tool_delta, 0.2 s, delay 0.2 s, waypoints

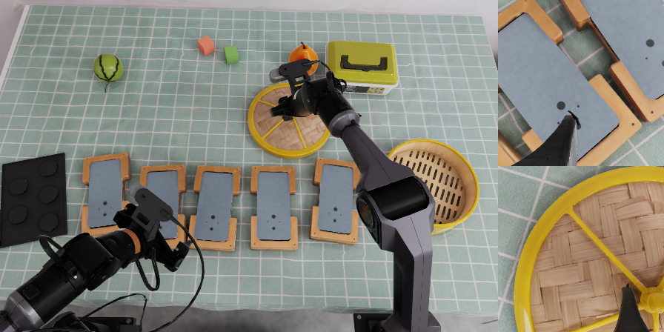R 113 804 514, -15 89 43, 95 0 32, 41. L -156 740 188, 31 86 41, 80 0 -60, 95. Camera 872, 1 91 40, 100 -1 0

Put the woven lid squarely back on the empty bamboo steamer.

R495500512500501500501 L500500500500500500501
